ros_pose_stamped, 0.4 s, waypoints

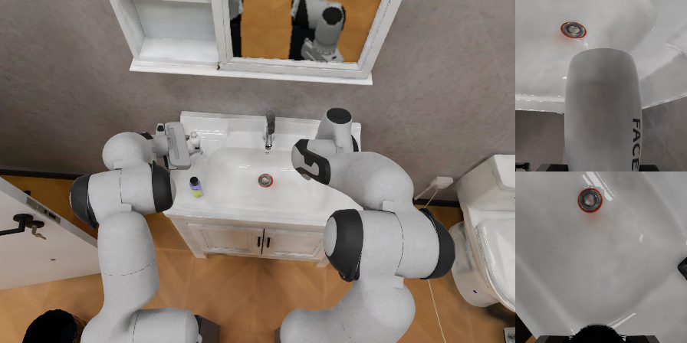R 572 -229 184, -1 1 -100, 79 -61 -1, 30. L 661 236 121, 32 -89 -31, 94 34 0, 34. Camera 4 -35 1185, 46 2 -89, 7 -100 1
right_pose: {position: {x: 0.5722, y: -0.2290, z: 0.1837}, orientation: {x: -0.898, y: -0.439, z: 0.001, w: 0.004}}
right_gripper: {position: 0.0295}
left_pose: {position: {x: 0.6614, y: 0.2364, z: 0.1209}, orientation: {x: 0.467, y: 0.663, z: -0.336, w: 0.479}}
left_gripper: {position: 0.0342}

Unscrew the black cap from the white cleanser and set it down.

right_pose: {position: {x: 0.6043, y: -0.3063, z: 0.0934}, orientation: {x: -0.896, y: -0.444, z: 0.000, w: 0.002}}
right_gripper: {position: 0.0000}
left_pose: {position: {x: 0.6870, y: 0.2633, z: 0.0733}, orientation: {x: 0.466, y: 0.661, z: -0.339, w: 0.480}}
left_gripper: {position: 0.0000}
